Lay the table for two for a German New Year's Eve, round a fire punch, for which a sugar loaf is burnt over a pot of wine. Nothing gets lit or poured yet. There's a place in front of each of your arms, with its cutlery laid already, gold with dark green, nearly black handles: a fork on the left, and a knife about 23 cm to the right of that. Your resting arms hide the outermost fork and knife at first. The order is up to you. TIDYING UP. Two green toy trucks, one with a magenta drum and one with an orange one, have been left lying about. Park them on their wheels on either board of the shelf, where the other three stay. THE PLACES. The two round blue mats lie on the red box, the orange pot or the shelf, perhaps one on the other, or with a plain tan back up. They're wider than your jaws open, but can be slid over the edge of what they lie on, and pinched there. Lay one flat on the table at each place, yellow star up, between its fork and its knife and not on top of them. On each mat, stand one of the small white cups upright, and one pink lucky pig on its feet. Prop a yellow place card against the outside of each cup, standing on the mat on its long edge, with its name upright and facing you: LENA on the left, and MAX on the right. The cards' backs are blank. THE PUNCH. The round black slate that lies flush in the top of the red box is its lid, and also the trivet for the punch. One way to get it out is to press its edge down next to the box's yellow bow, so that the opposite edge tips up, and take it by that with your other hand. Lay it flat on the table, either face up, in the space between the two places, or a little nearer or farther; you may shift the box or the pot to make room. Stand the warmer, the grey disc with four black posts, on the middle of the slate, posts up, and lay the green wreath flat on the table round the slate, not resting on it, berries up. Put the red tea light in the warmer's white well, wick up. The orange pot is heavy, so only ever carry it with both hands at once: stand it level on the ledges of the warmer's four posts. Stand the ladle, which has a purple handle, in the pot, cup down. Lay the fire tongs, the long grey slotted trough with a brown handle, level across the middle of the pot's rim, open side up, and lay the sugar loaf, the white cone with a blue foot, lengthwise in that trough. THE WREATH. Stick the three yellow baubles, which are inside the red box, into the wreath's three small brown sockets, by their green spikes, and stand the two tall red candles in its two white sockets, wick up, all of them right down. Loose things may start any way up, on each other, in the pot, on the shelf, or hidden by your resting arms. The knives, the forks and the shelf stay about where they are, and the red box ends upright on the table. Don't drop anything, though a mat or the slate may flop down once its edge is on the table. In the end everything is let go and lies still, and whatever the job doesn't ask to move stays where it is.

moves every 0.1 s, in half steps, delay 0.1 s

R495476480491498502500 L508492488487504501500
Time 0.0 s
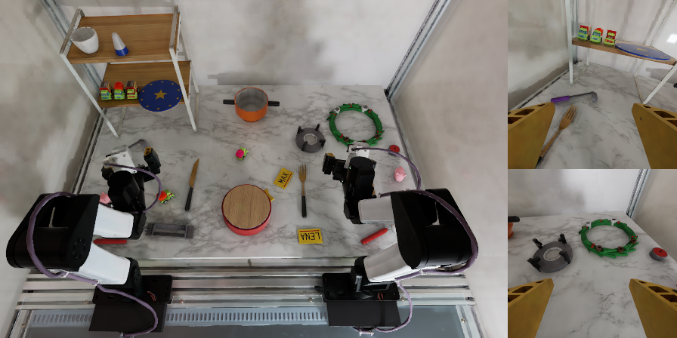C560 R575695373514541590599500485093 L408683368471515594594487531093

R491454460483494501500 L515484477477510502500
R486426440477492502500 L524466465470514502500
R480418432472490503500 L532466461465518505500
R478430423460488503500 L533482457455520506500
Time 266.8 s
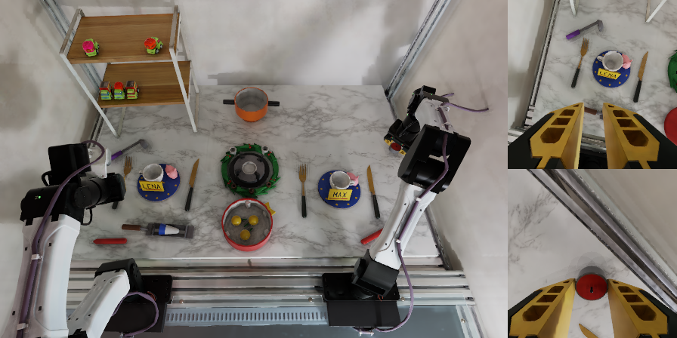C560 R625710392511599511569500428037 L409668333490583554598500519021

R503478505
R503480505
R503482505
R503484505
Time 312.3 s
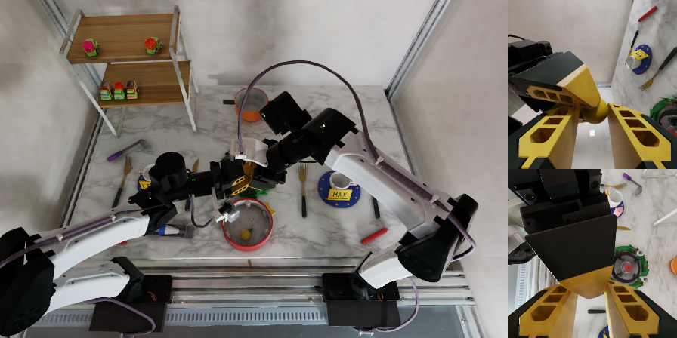C560 R498653332445583505503496600029 L501651332596509525492600497031

L499502498502500501488
L498502499502500501494
L498502499502500501494
L498502499502500501494
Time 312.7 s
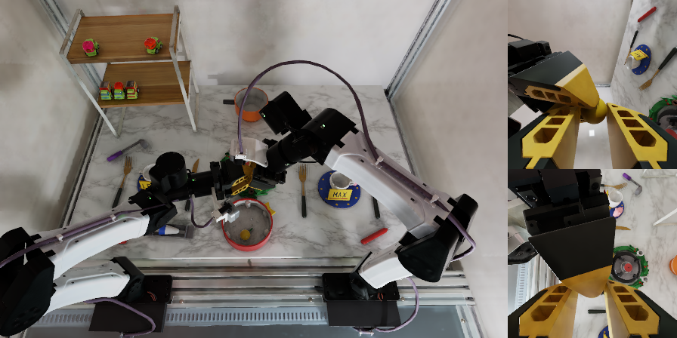C560 R498653332445583505503496600029 L501651332596509525492600497029

L499502498502500501504
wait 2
R501502498500498500514
R501502498498498499513
R511490497499498498509
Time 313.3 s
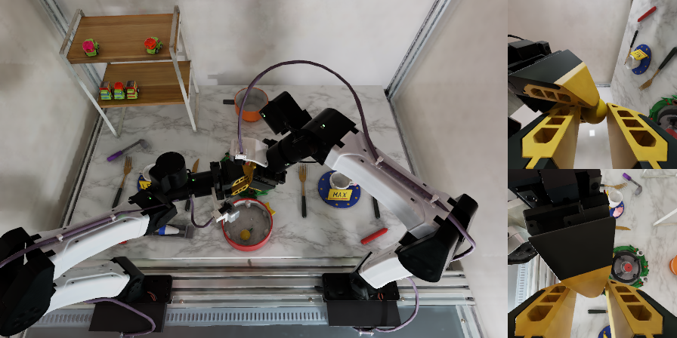C560 R498653332445583505503496600037 L501651332596509525492600497029

R520478495
R526470495
R529468492
R533470487
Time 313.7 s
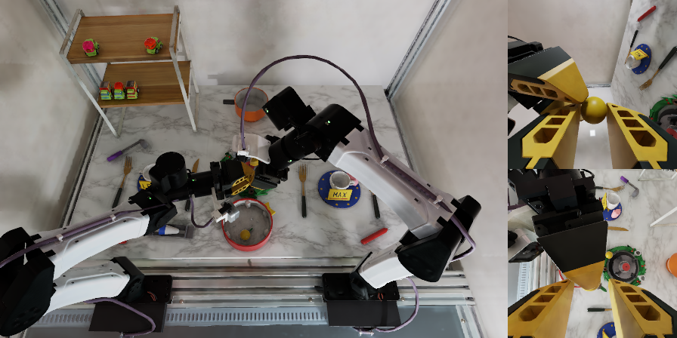C560 R499650333444583506504495600042 L501651332596509525492600498029

R534468483497496497500
R546456484497500497500 L498506499496498501500
R557444483499504498500 L498508501
R587462485499528498500 L505538518469484514500
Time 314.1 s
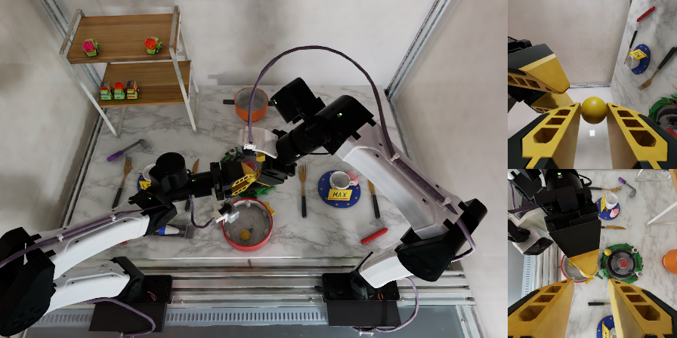C560 R503645333444583506505496600042 L501652332596509525491600498029

R616486485497552495500 L513570533440470527500
R650524484493580494500 L521598552418450541500
R669552492490602491500 L522610569406434552500
R674570502490614491500 L519624580410420562500
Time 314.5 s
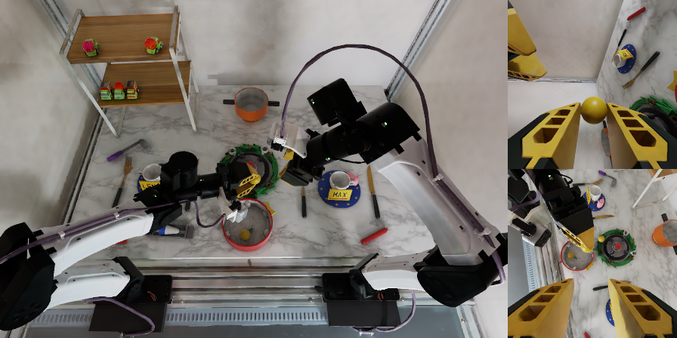C560 R520642331447583519531498595042 L504659335591526532482595475029

R671570513496618493500 L511634580413412571500
R669568519499620496500 L501632575429414573500
R669566519503620497500 L495624567444418573500
R672566518505620497500 L485606552461430564500
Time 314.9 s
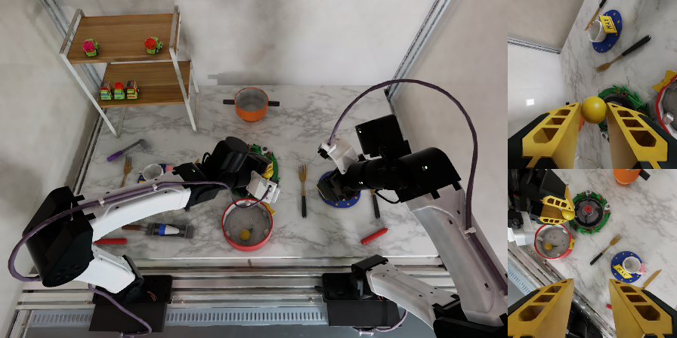C560 R547654329467586539579502562042 L512674348564564544472572436029

R672566516507618498500 L482588541471442556500
R661558512509608496500 L477572531480452548500
R645550510509596496500 L482560528485460544500
R607534510510570494500 L485560523491466539500
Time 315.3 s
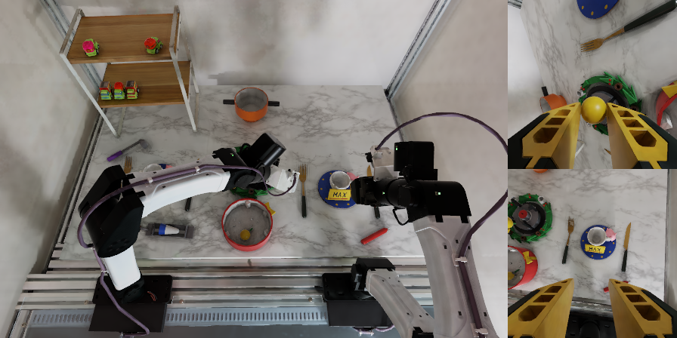C560 R573665329495586550600503506042 L515684355535581547475557422029

R579524508508550494500 L488564520492470535500
R546512507509528492500 L487568511494478527500
R528504504507516491500 L484568506495486519500
R520502502504510493500 L481560501494490513500
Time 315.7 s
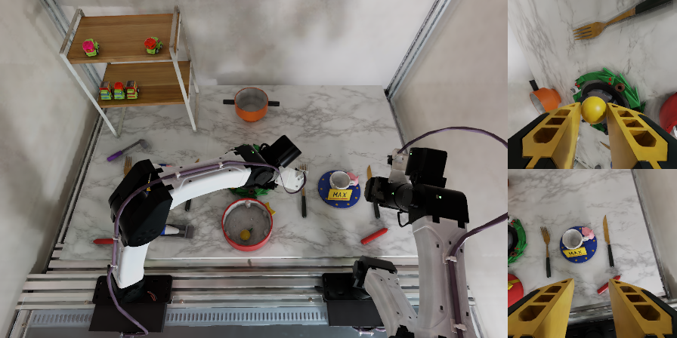C560 R582669330506585552598504482042 L516691358520585549476553419029

R520502502504510493500 L484558499495492511500
R518502501502508492500 L485556500495492511500
R516502501502506492500 L487548501495492509500
R515502500502506492500 L489540501496492507500
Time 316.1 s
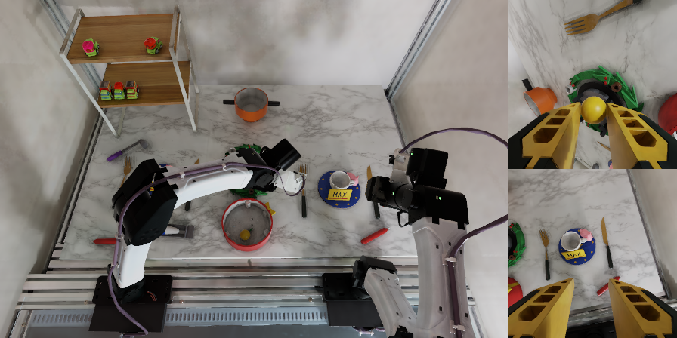C560 R583669330508585553598503480042 L515695358517586549476552418029

R511502499502504494500 L491536502496494507500
R506502500 L491534502498494508500
L491534502498494508500
L492530500496494507500
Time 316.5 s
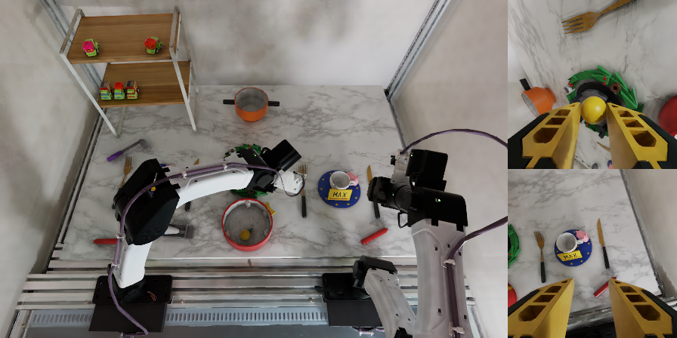C560 R585669330511584553598501478042 L514696358516586549476551418029

L494520500496496505500
L496508499
hold
L498496499
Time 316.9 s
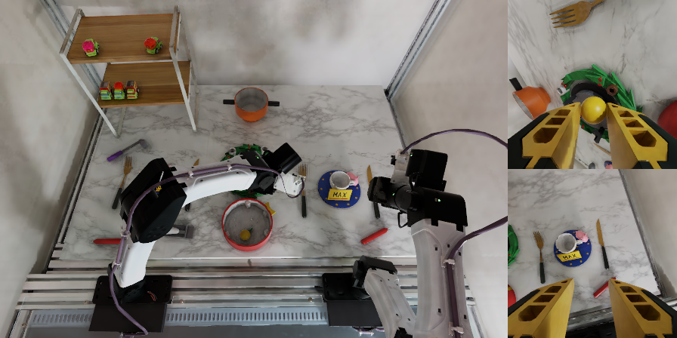C560 R585669330512584553597500478042 L514700358513587548477550416029

hold
hold
hold
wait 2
L502496501
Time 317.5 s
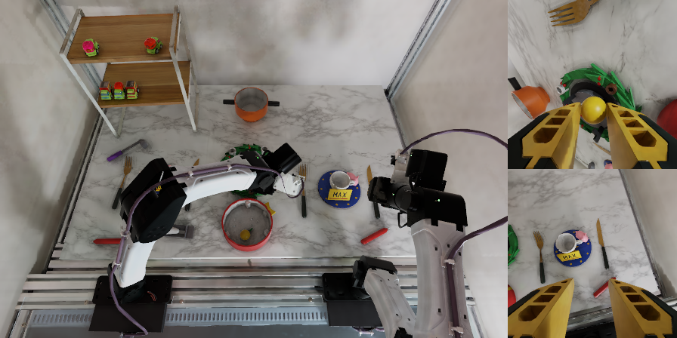C560 R585669330512584553597500478042 L513700358512587548477549416029

L501494502
L503496503
hold
hold
